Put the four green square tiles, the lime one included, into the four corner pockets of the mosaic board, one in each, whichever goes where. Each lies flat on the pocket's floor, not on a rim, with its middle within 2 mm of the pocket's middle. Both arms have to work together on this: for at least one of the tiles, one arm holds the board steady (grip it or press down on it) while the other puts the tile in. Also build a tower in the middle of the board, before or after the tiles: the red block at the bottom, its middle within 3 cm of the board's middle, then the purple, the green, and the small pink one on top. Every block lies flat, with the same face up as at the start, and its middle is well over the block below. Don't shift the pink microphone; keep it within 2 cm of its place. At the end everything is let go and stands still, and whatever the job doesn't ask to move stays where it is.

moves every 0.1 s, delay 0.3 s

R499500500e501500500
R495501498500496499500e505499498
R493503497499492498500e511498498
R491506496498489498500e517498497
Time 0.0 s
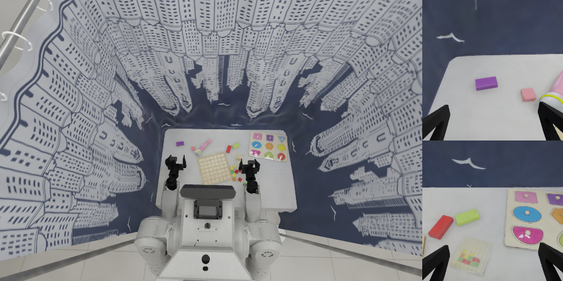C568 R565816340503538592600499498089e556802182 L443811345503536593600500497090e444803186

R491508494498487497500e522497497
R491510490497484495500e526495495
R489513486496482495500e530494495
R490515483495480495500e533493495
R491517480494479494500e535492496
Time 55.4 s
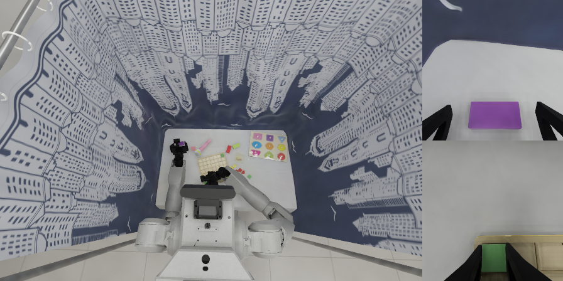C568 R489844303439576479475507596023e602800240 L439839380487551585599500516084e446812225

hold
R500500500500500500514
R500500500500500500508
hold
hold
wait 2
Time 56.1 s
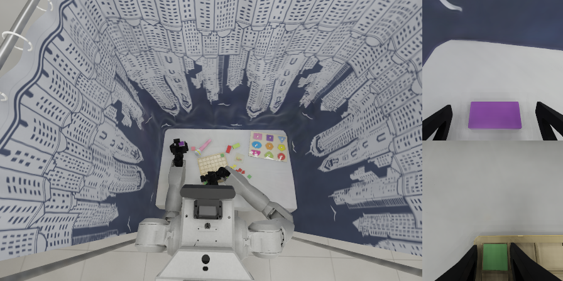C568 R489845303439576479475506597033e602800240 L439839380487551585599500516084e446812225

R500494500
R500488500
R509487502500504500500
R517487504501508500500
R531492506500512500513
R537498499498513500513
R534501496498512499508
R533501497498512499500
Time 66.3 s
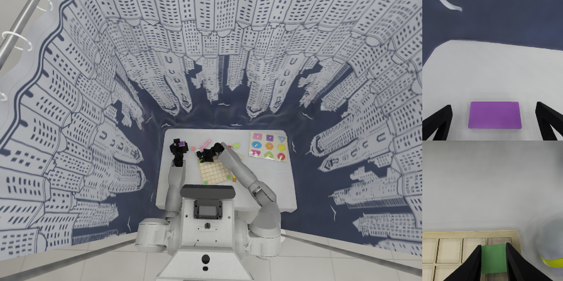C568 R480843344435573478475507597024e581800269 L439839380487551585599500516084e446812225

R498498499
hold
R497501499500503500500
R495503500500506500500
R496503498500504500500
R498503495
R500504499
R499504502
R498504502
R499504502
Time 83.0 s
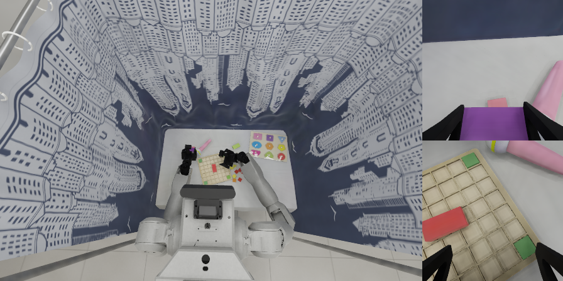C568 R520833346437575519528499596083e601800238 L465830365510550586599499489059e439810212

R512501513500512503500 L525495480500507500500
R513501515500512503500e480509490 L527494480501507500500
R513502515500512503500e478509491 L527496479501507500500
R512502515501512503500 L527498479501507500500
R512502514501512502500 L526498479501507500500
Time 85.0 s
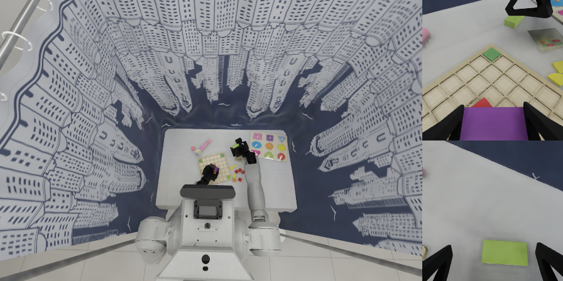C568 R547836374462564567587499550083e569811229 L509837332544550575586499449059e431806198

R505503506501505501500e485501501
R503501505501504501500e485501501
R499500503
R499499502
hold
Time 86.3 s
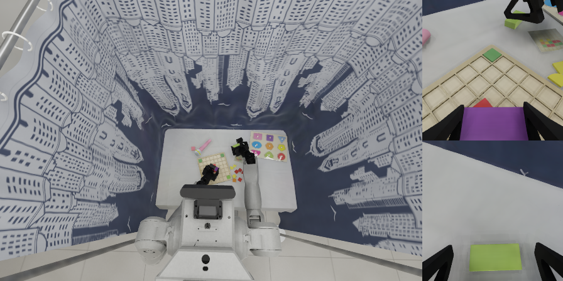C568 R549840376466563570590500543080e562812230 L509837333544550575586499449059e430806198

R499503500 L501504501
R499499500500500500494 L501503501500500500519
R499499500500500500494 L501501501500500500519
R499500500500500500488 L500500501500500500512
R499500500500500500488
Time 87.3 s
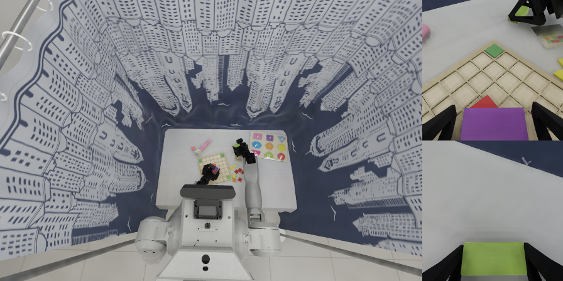C568 R550845378465563570589500545058e563811231 L508839333544550575586500450076e430806198

R500500500500500500494
R500490500500500500494 L500486500
R500480500500500500504 L500472500
R494478495500496500500 L496466504501498499500
R489483488500492500500 L491469508501496499500
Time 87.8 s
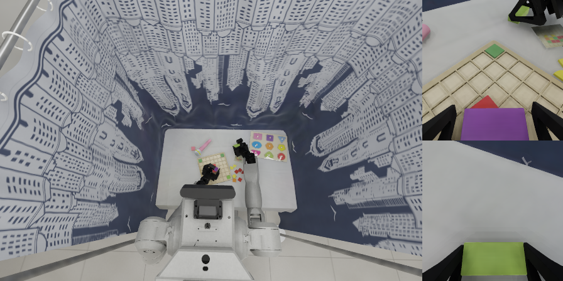C568 R550845377466563569590500545058e564811231 L508839333544550575586500450076e430806198

R485490480500489499500 L480482513500494500500
R484492476500488499500e515498487 L474486517501493499500
R482496473499487499500e513498486 L472489518501493499500
R482496474500488499500 L472493519500494500494
R480495474501487499500 L472496519500494499494
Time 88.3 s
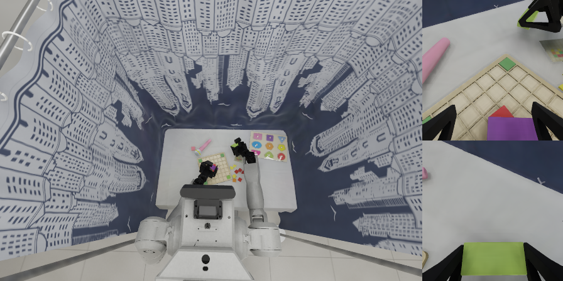C568 R543836373457563565583500555058e568811230 L502829337539551577589500454076e431806199

R483496474500487499500 L472497520501494499488
R483497474500487499500 L472501519500493500488
R482496474500487499500 L472505519500493500488
R481497474500488500500 L474505518500494499488
R481498474500488500500 L472507519500494500488
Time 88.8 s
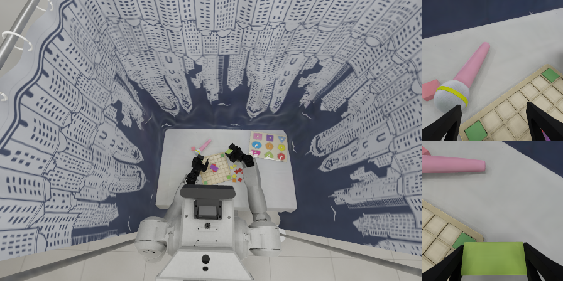C568 R531833360443563553568500573058e575810224 L486827347530550581594501465062e431807202

R480499473500487499500 L471508520500493500488
R480498474500487499500 L472508519500493500488
R482498475500487499500 L474511518500493499488
R483499476501488499500 L476513517501494499488
R484500478501489499500 L478514515500494500488
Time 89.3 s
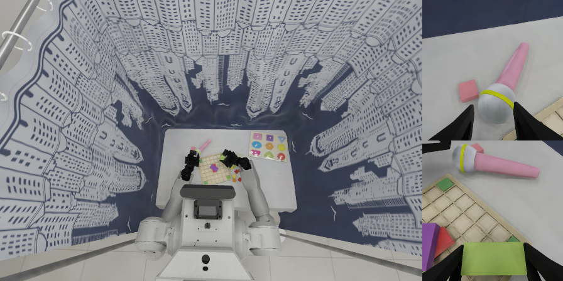C568 R519832347432563538550501587058e582808222 L472831357520551584597501476037e432808206

R490499486500493500500 L486509510500496500488
R492502488500494500500 L495503505500498499489
R492504489500493500500 L500499501500500499492
R493504489500494499500 L501500500500500500494
R495503492500495499500
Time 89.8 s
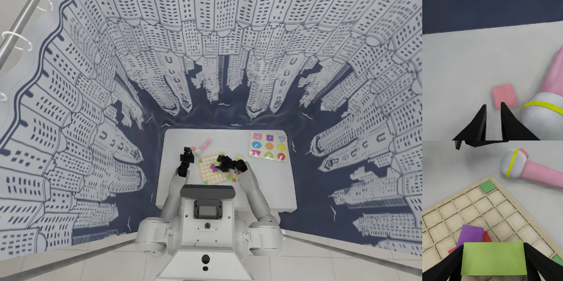C568 R510832337426563525533501594058e586807221 L461837364512550585599501485012e434809211

R497502495501496499500
R497501496501497500500
R497502496500497500500
R496502494500496500500
R497502495500497499500
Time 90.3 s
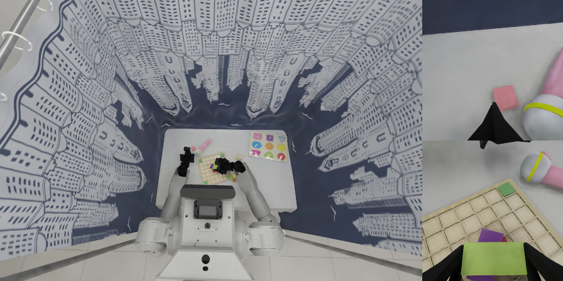C568 R506833332425563519525500597058e587806221 L461836364512550586599500485000e434810211

R499501498
hold
hold
hold
hold
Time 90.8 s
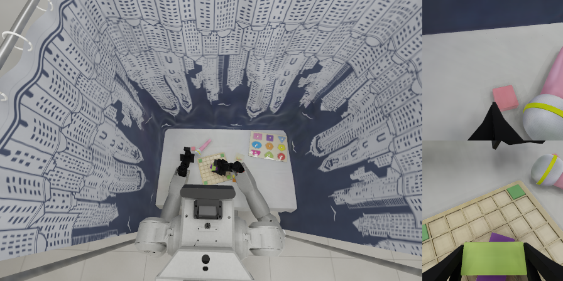C568 R504834330424563515520501598058e588806222 L461836364512550586599500485000e434810211

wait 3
R500502501501500501490 L505502506500502500500
R501505502 L510505512500504500500
R500506501 L510507514500506500500
R500505500 L508507514501506500500
R499503500 L503509510501503501500
R499503500 L501511506
R499503500500500500519 L502509502
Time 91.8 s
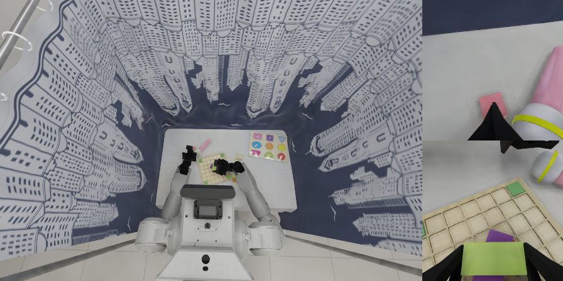C568 R505835330424563515520500598058e588806222 L466839368518550585598499480000e434810215

R498501500500500500519 L501507501
R499500500500500501513 L499505499
L499506497
L499505496
L500504497
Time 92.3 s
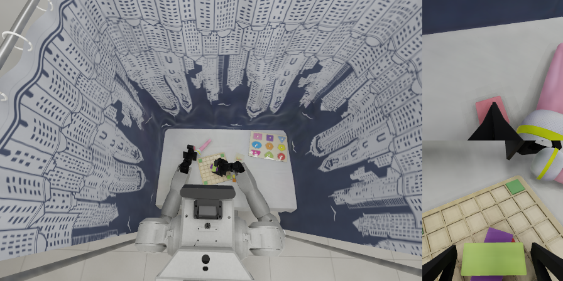C568 R505836330424563515520500598074e588806222 L466842371519549585598500478000e433810218

R499486499 L496504494
R499472500 L493503491499498500500
R503473501500503499500 L490504487499497500500
R509480504501507499500 L487505484498496500500
R522490507500513498500 L486504484498495500500
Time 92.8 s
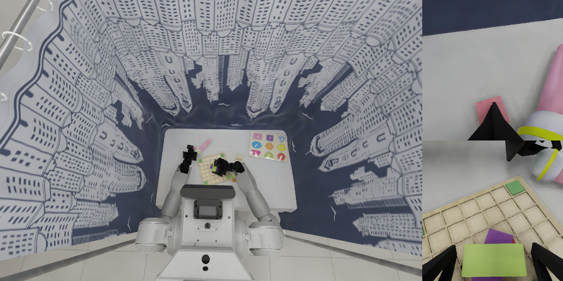C568 R504834330424563515520501598075e588806221 L466842370519548585598500479000e433810217

R530497506498516498500 L486504484499495500500
R532503503497517498500 L490505485499496500500
R530504504498517499500 L491505486498497500500
R530504505498516499500 L495504490
R530505505498516499500 L497504494
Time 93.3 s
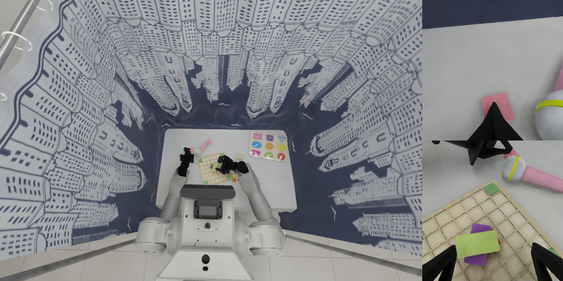C568 R514826334430565530538499592075e588806217 L459842366512548587599501486000e433810212

R528505506498516499500 L499499497
R523505504498514499500e478503484 L500494498
R517504502498510499500e479503488 L500492499
R513503502499508500500 L500492500500499499500
R511502502499507500500 L500491500
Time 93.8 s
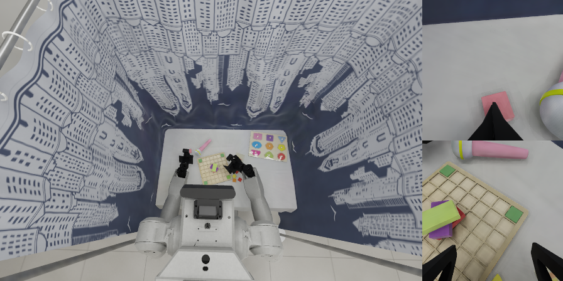C568 R530828339444568547564499577075e583806208 L458842364510550586599501487000e434809210

R511503501499506500500 L501492500501498499500
R508502501499505500500 L501493500
R507502501499504500500 L502495499500498500500
R507501501499504500500e484502496 L501495499
R508502501500504500500e482502496 L501494499
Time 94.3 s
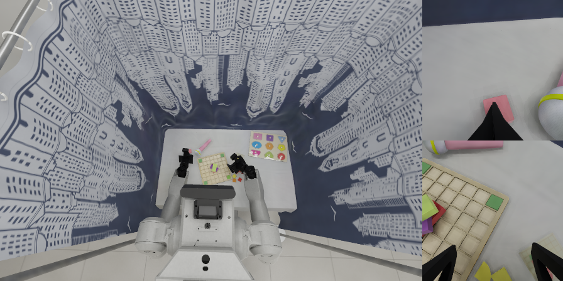C568 R537829340451569553573500568075e575807205 L458840364509550586599501489000e435809210

R503502499499503501500 L501494500
R501501498 L502495500501497499540
L502497500501495500540
Re492501498 L503497499500497499540
Re492501498 L502498499500500499526
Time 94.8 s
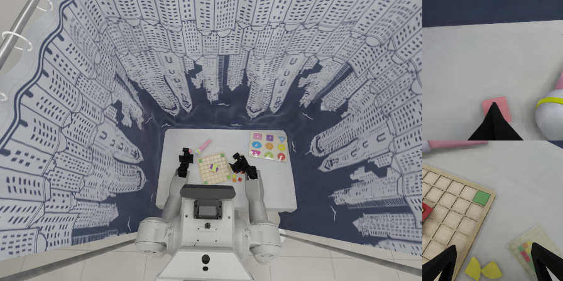C568 R541829342455570556578500563075e570808204 L458839364507550586600500492006e436810209

R497500500 L501498499500500500514
R500500500 L499498499
L500498499
L500498499
hold
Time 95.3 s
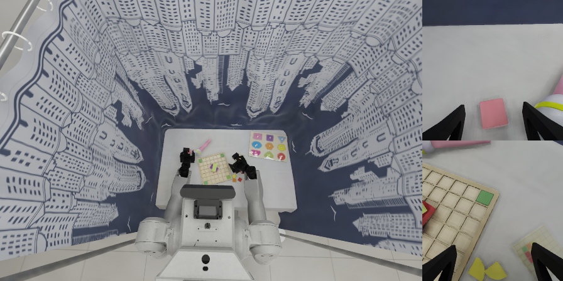C568 R540830341454570555577501563075e568808204 L459839364504550586600500496058e440810209

hold
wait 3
L501507507501501500494
L502514514501501500494
L500520511500501500495
L500518506
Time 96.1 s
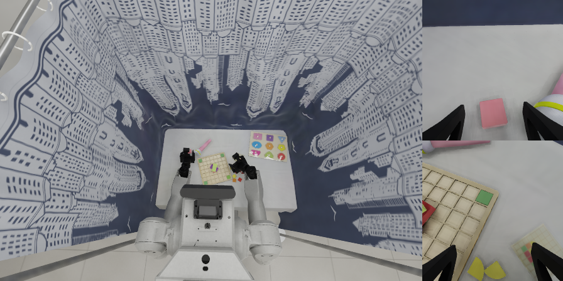C568 R540830341454570555577501563075e568808204 L459838364504550586600499496057e440810209

L500511502
L500507501
L500502501500500500494
L500502501500500500494
L500502501500500500488
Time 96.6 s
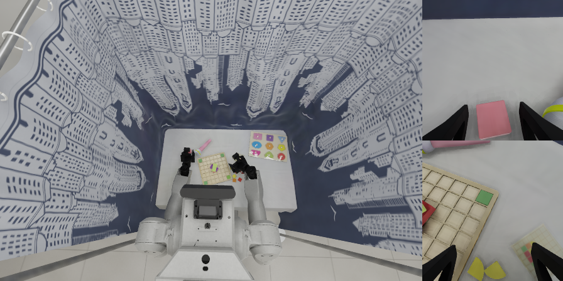C568 R540830341454570555577501563075e568808204 L459845367505550587600499495051e440810212

L500501501500500500488
L500500501500500500488
L500499501500500500488
L500499500500500500488
L500500500500500500489
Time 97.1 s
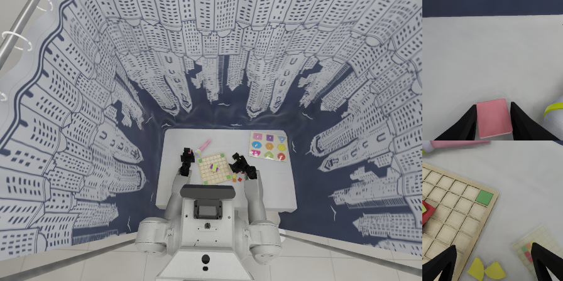C568 R540830341454570555577501563075e568808204 L459845366505550586600499495032e440810212

L500500500500500500494
L500500500500500500494
L500490500500500500494
L500480500500500500504
L503472499500502500500
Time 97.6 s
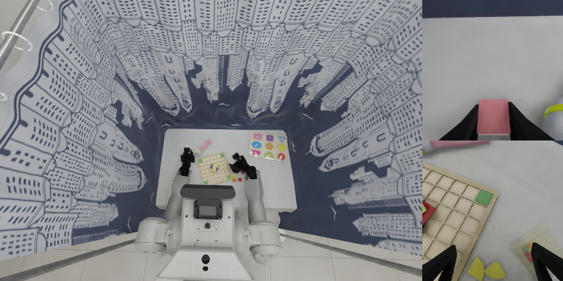C568 R540830341454570555577501563075e568808204 L459845367505550587600499495029e440810212

L505470497501504500500
L515467488501507500500
L527464481501509500500
L533473476500509500500
L529483477500508500500
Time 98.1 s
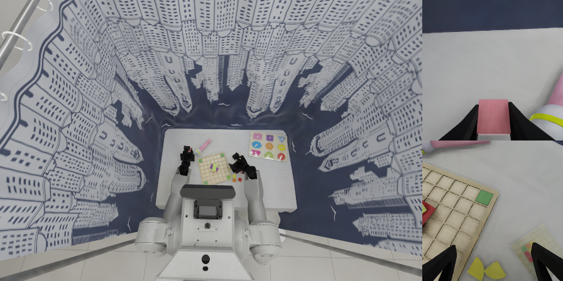C568 R540830341454570555577501563075e568808204 L461835366508550586600500491029e439810212

L524488479500507500500
L524489479500507500500
L526491478500507501500
L527492478500507500500
L527495478500506500500
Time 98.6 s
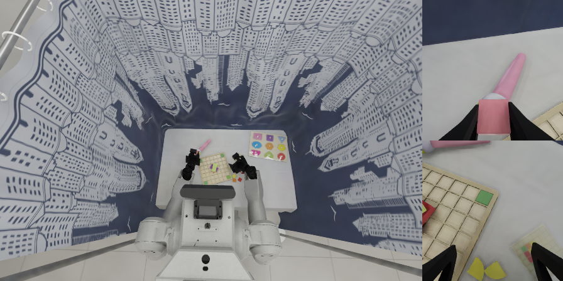C568 R540830341454570555577501563075e568808204 L476825356521550584597499477029e435809206

L527496478500506500500
L527497479500507500500
L527500479500507500500
L525502480500506501500
L523503481500506500500
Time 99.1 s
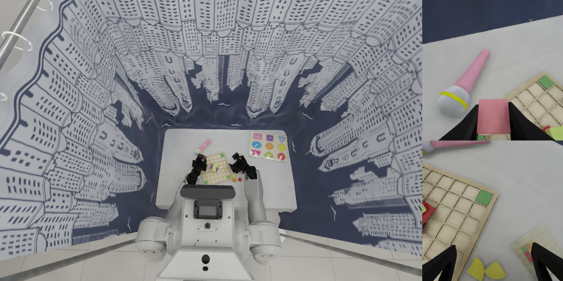C568 R540830341454570555577501563075e568808204 L490822345531550581594499465029e433807201

L515500487500504500500
L509504491501503500500
L508506493501503500500
L508509492
L507511492499503500500
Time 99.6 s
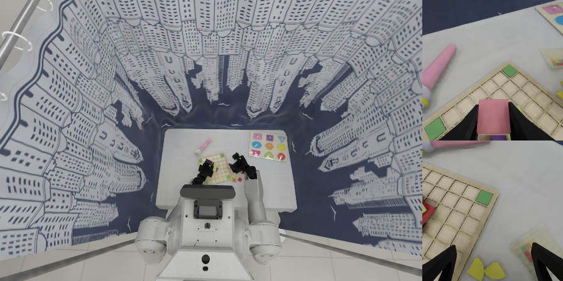C568 R540830341454570555577501563075e568808204 L502824337539550577589499455029e431806198

L505510494
L503508496
L504507496500501500500
L505506495500502500500
L503507495
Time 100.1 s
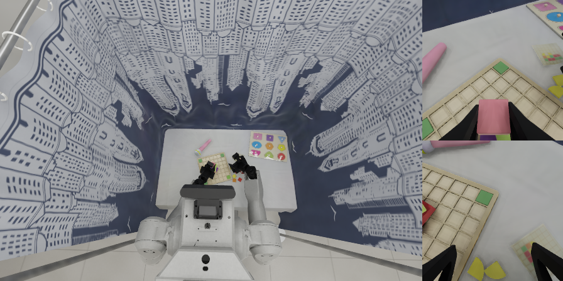C568 R540830341454570555577501563075e568808204 L505827334543549576587499451029e430806198

L502506496
L501504498
L500502498
L499502499
hold
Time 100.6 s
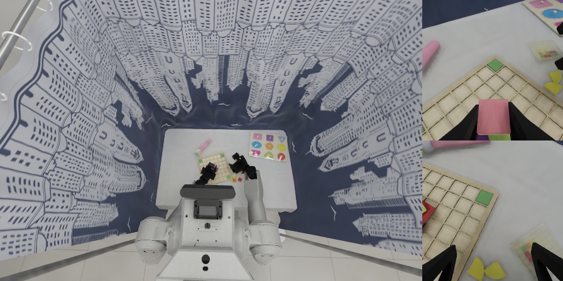C568 R540830341454570555577501563075e568808204 L507829333544549575587499450029e429806198

L500502499
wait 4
L500504498500501500490
L500509497
L499509498
L500507498
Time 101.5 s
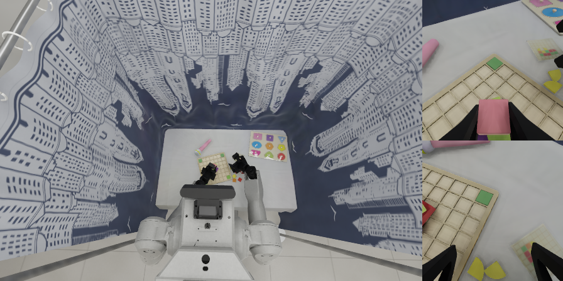C568 R540830341454570555577501563075e568808204 L507829332544549575586499450029e429806197

L501503499
L501503500
L501502500500500500519
L500501500500500500519
L501499500500500500513
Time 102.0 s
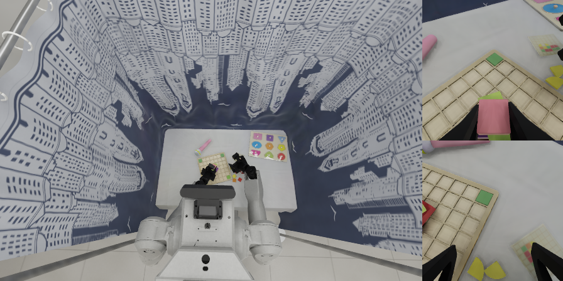C568 R540830341454570555577501563075e568808204 L507832332544549575586499450029e429805197

L500500500
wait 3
L501486500
L500472500
L494469502501498500500
L487475503502495499500
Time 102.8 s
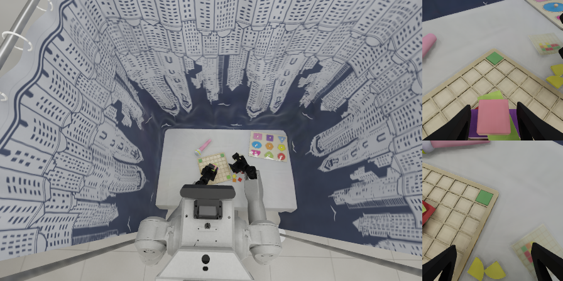C568 R540830341454570555577501563075e568808204 L507833332544550575586500450046e429805197

L475488503501492499500
L467494503500491499500
L473496502500493499500
L473497503501493499500
L469497504501492499500
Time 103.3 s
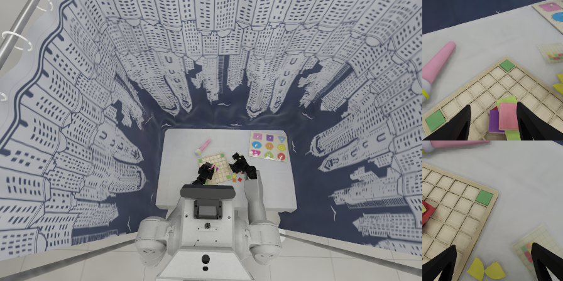C568 R540830341454570555577501563075e568808204 L500824333538550578590501456046e429804194

L473498502501493499500
L473499503501492499500
L473500503501492499500
L474499503501493499500
L485498501501496499500
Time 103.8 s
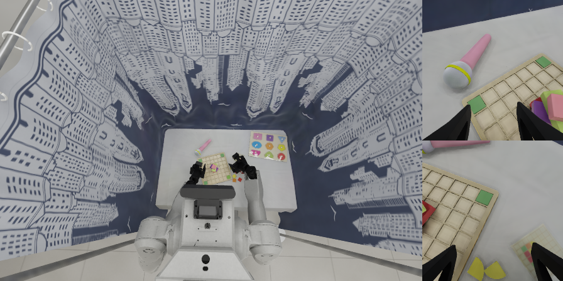C568 R540830341454570555577501563075e568808204 L484825335527549583595501468046e429803190

L489498501501497499500
L488499502501497499500
L487499502501496499500
L489499502501496500500
L493499501
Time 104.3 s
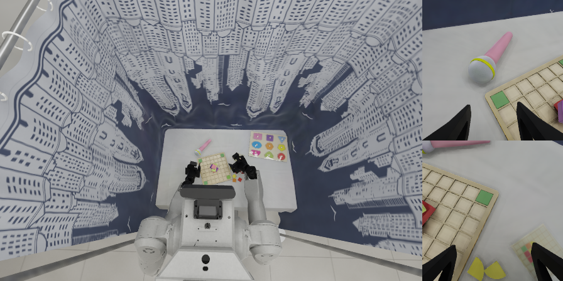C568 R540830341454570555577501563075e568808204 L474826336520548585597500477046e429801187

L493500501500498499500
L492500501
L492500501500498500500
L493500501501498500500
L496500501
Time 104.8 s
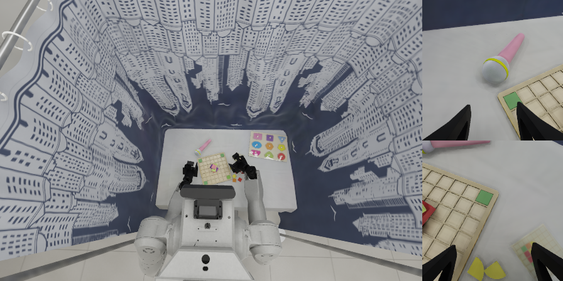C568 R540830341454570555577501563075e568808204 L469826337516547587598501481046e430801186

L498501500
hold
hold
hold
hold
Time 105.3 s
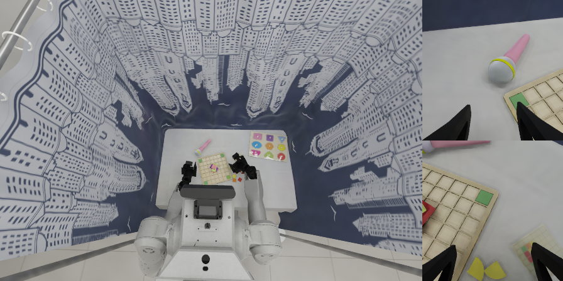C568 R540830341454570555577501563075e568808204 L467826338515547587599501483046e430801185

hold
hold
hold
hold
hold
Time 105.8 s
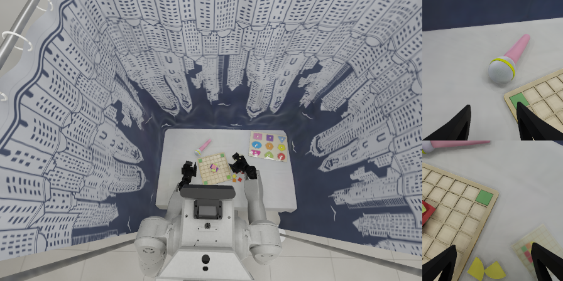C568 R540830341454570555577501563075e568808204 L467826338515547587599501483046e430801185

hold
hold
hold
hold
hold
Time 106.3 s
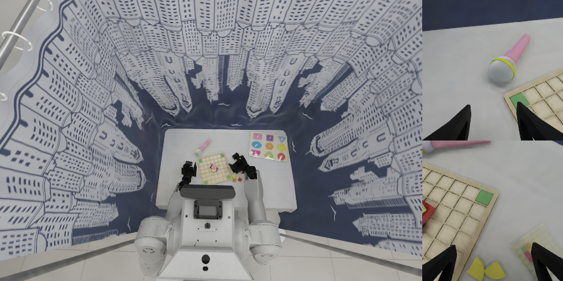C568 R540830341454570555577501563075e568808204 L467826338515547587599501483046e430801185

done
